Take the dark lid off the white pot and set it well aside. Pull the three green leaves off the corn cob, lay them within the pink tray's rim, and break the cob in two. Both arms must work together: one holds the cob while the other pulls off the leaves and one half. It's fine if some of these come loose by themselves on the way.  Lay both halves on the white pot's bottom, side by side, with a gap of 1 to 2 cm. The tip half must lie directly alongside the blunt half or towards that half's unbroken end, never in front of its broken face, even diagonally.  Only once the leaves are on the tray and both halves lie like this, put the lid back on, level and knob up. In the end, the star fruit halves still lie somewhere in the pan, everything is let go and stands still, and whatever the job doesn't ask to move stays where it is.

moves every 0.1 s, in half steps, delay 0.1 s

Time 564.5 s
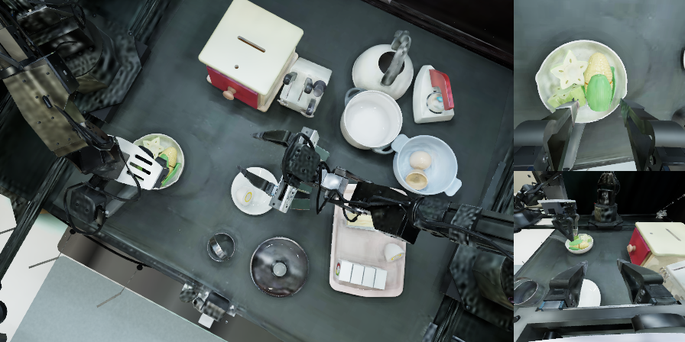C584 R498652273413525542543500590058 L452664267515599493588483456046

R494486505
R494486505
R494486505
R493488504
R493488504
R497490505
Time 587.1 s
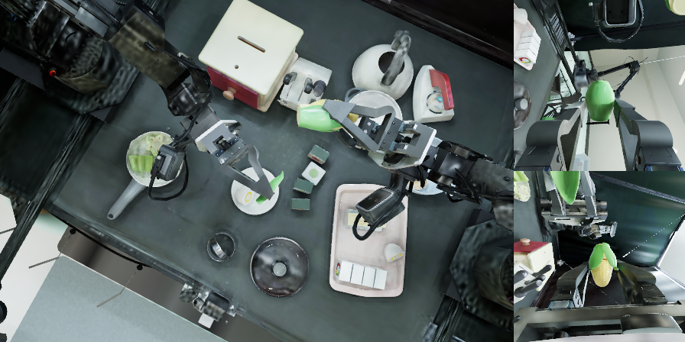C584 R528602284410486542505402479044 L514619251564511424494402481029

R616490603487554506490 L621500510520464498490
R621494596485554508490 L611504508520466501490
R626496584487552509490 L599510503519472507490
R629502575485552508490 L589512498518474511490
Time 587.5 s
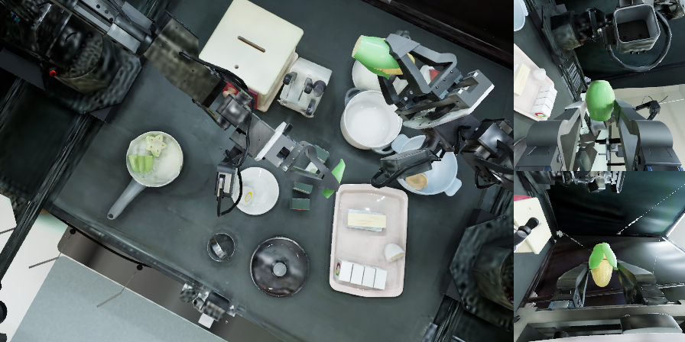C584 R545600299427486566505401485044 L533620254578518440498405469029

R603504553488540505490 L577516487516480515490
R573506534491528505490 L566516478514486519490
R542508517496514501490 L565530450518494532490
R522510507499506499490 L566540427520500544490
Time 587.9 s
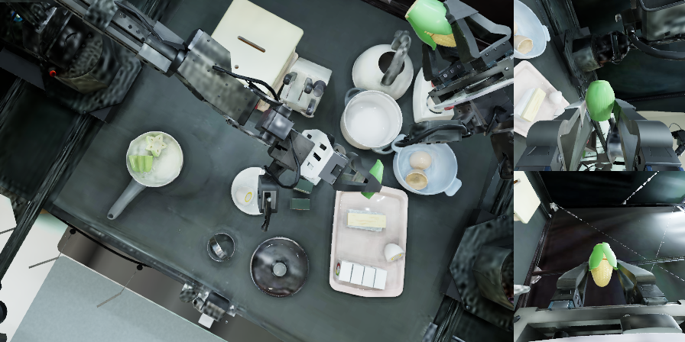C584 R561599308444487582508401490044 L549625253582536455516411458029

R513510502 L549550408523506552490
R508508500 L534550403524510557490
R508506500 L512552406522512555490
R508506500 L495552413523514552490
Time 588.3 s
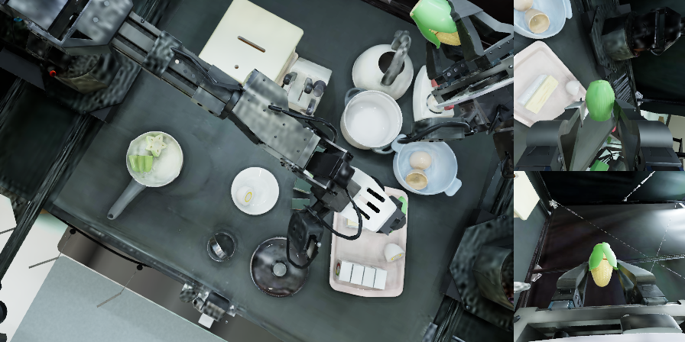C584 R561599308444487582508401490044 L557635240566564460541425447029

R508506500 L500566428518514538490
R508506500 L511582440511512525490
R508506500 L525600456505508512490
R507506502 L534606467
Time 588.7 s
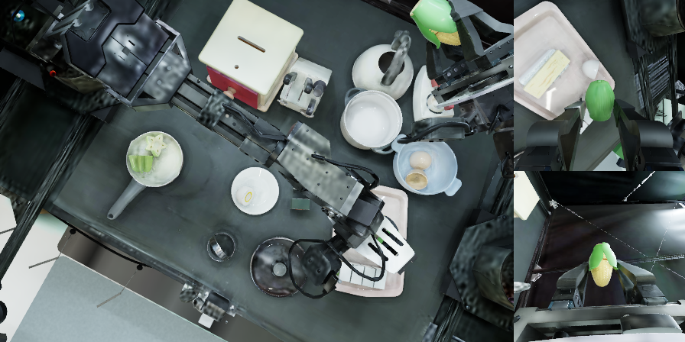C584 R561599308444487582508401490044 L559654229545582464554443438029

R508506500 L527584476
R507506502 L518560484500504494490
R506504500 L510524491499502493490
R506504500 L507506493497502494490
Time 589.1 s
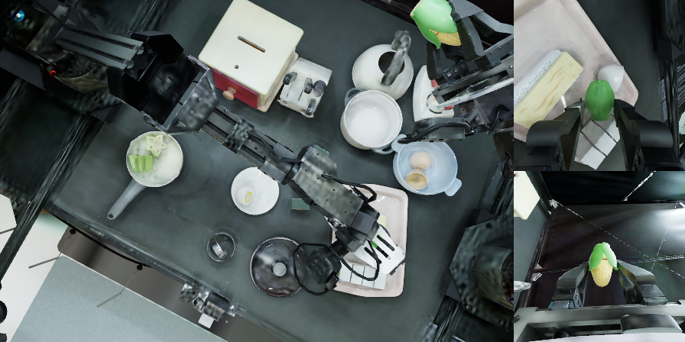C584 R562599308444488582508401490044 L562670226544582464554444438029

R506504500 L503492495
R506504500 L500490494
R506504500 L501488499
R506504500 L501486499
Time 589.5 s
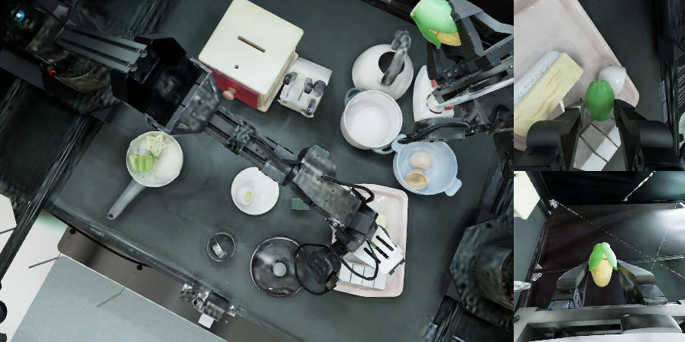C584 R562600308444488582508401490044 L562671226545582463554443438029

R506504500 L501484499
R506504500 L501484499
R506504500 L500486497
R503504500 L501484499
L500486497
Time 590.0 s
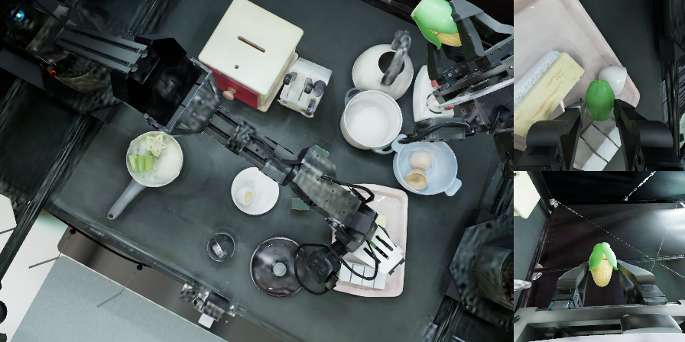C584 R562600308444488582507401490044 L562671226544582463554443438029

L501486499
L501486499
L501486499
L501486499
L501486499
L501486499
L501488499
L501488499500500497514
L501488499500500497511
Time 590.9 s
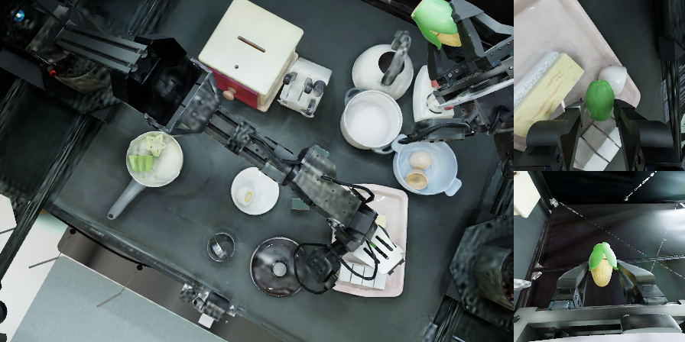C584 R562600308445488582507401490044 L562671226544582464553443437029

L500488497499500499508
L500488497
L500488497
L500488497
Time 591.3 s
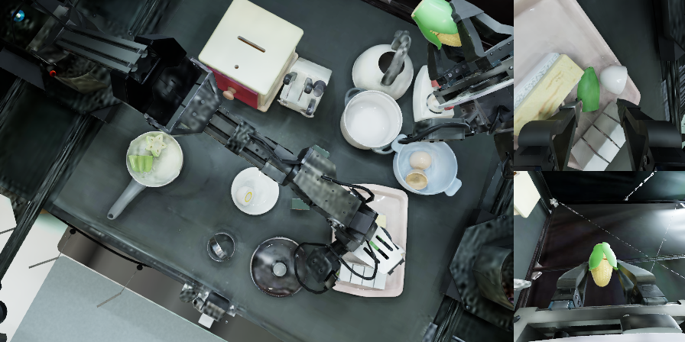C584 R562600308445488582507401490044 L562671226545582464553443437039

L499480499
L496470501
L488440505
L482414510
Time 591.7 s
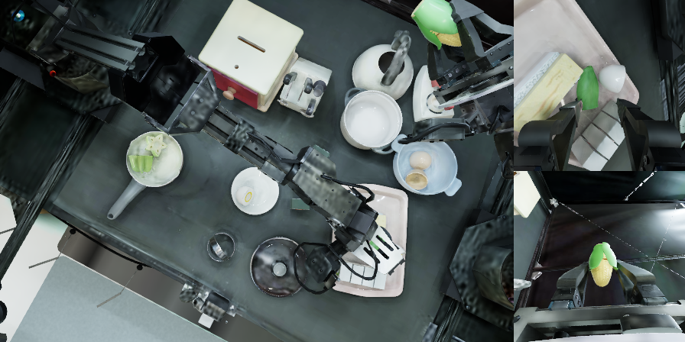C584 R562600308445488582507401490044 L561668227544582464553443437039

L469382514
L459364518
L454374512492492497500
L453392502483486493500
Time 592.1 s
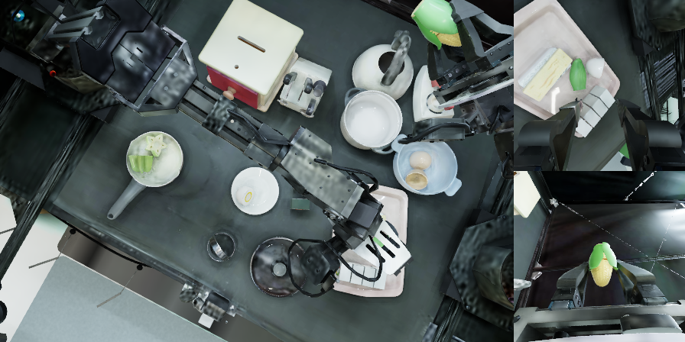C584 R562600308445488582507401490044 L557650230545581463553442438039

L453434480467474490500
L455464468451464484500
L444484461436464485505
L431490459427468487505
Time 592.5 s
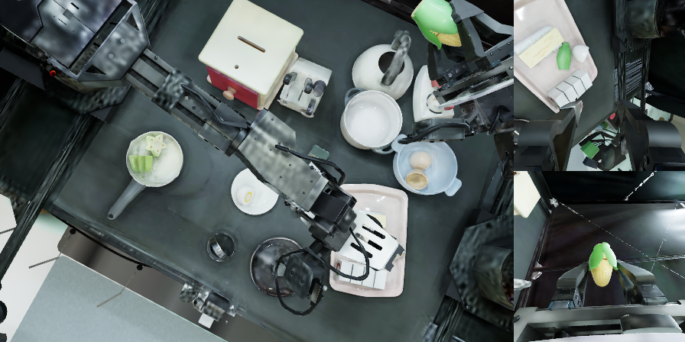C584 R562600308445488582507401490044 L548639227559566454559425469040

L418486471423474491505
L406482482421480493500
L409482500430484493500
L416480514439486495500
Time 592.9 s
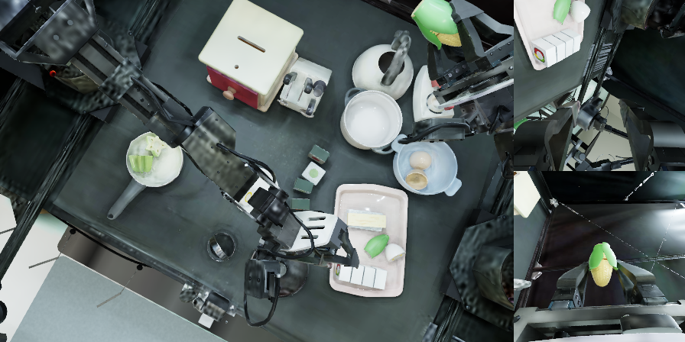C584 R562600308445488582507401490044 L535636224569541440557419511045

R485502492499496501490 L426482534448484496500
R468506485500494503490 L429482547449484494500
R426514462501484504490 L430484563452482494505
R387522440501476507490 L431482573454480493505
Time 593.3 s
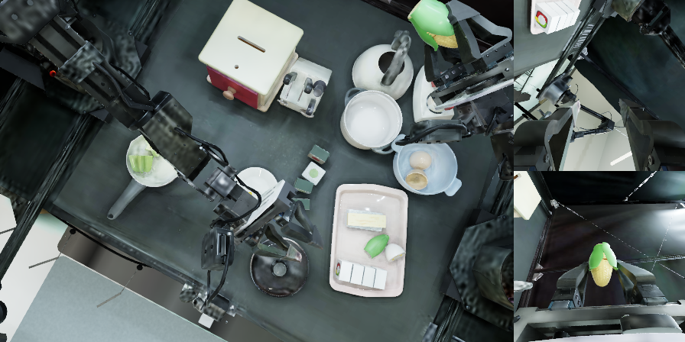C584 R558601306443487581508401490044 L520630232577514438551428547047

R370526420502472509490 L429482585455480492505
R372524413504474507490 L427482595458480489500
R381522405504476507490 L423480606461480486500
R388522399504478507490 L421478613465480485500
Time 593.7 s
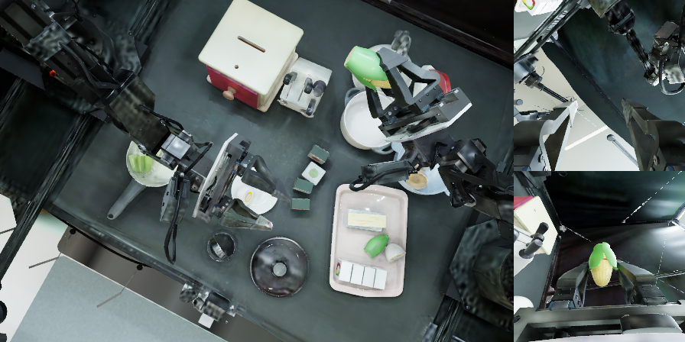C584 R539607293432486572512401491044 L510625246584495446540440569051

R397524391505478506490 L437486588475486487500
R405524384505480506490 L454496563485490492500
R415526378507480505490 L476510530493496498500
R422530371507480502490 L488516508
